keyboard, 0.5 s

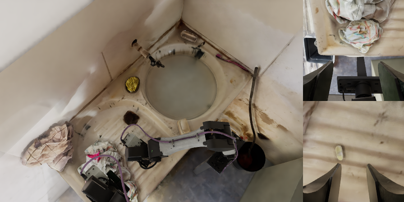R -29 1177 178, -30 94 15, 55 4 84, 36. L -148 999 16, -30 92 27, 69 1 73, 66. Camera 1214, 0 93 37, 100 0 0

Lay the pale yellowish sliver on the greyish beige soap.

R> a3 f2 s2 q1 x3 L> x1
